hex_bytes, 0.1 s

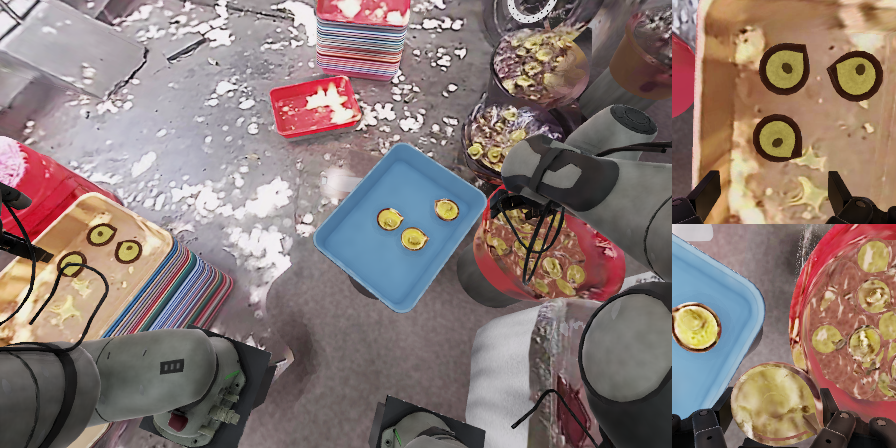R 431 720 324, -2 100 0, 99 2 -16, 73. L -684 686 222, 0 100 0, 92 0 -40, 88. Camera 1309, 0 92 39, 100 0 0

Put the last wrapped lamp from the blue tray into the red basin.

83F95F7F17F97F47D39FE800800800800800800004
